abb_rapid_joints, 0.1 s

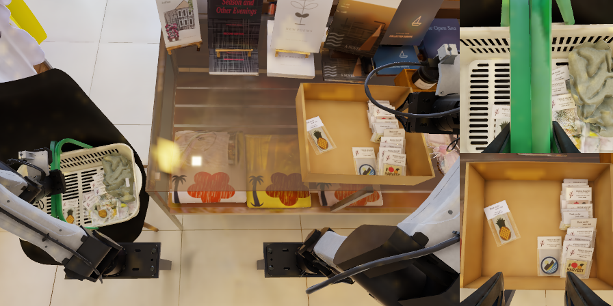R joints -41 79 91 -79 -19 -37, 252 -377 272, 49 0 -87, 0 -100 0, 44. L joints 56 132 41 24 22 39, 243 480 -143, 51 10 -85, 21 -98 1, 26. Camera -22 -9 752, 37 -4 -93, -1 -100 4
T_ROB_R: MoveAbsJ [-41.2,78.7,90.9,-79.2,-18.8,-37.1], vmax, fine, tool0;
T_ROB_R: g_MoveTo 44.5;
T_ROB_L: MoveAbsJ [55.8,131.8,41.0,24.1,21.7,39.3], vmax, fine, tool0;
T_ROB_L: g_MoveTo 26.0;

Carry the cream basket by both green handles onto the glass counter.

T_ROB_R: g_MoveTo 44.9;
T_ROB_L: MoveAbsJ [55.6,125.4,40.8,18.8,21.0,38.8], vmax, fine, tool0;
T_ROB_L: g_MoveTo 0.0;
